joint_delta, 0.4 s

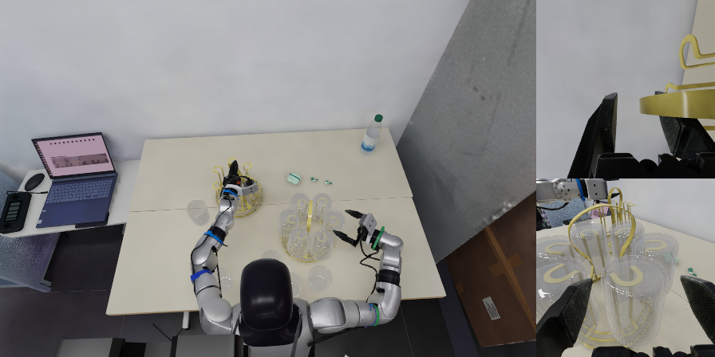R joints -11 -63 -15 17 50 9 73, 304 -257 175, 60 78 -19, 79 -61 1, 81. L joints -77 33 -57 38 19 20 1, 532 98 225, 99 -16 0, 0 1 -100, 33. Camera -129 -6 1128, 55 -1 -83, -6 -100 -3

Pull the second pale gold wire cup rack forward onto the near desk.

R528470457538518491559501 L491484501547495471504467
